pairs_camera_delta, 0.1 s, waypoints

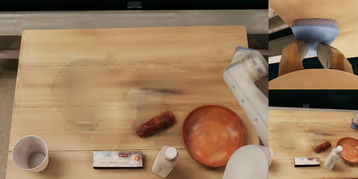R 382 -103 1464, 23 -19 96, -93 -35 15, 65. Camera 1326, 0 -39 -92

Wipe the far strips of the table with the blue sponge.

position x=-3 y=-2 z=-6 rotation rx=+0.3 ry=-0.1 rz=-0.4 grip=-6
